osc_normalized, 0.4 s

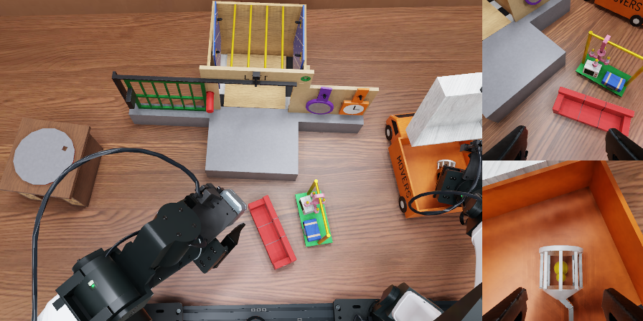R 269 -409 84, 58 -15 -80, -24 -97 1, 53. L 169 53 221, 50 -58 -64, -76 -65 0, 51. Camera 32 31 893, 33 0 -94, -2 -100 0

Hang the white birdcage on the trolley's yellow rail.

[0.068, -0.008, -0.090, 0.003, -0.001, 0.009, -0.14, 0.000, 0.000, 0.000, 0.000, 0.000, 0.000, -0.06]
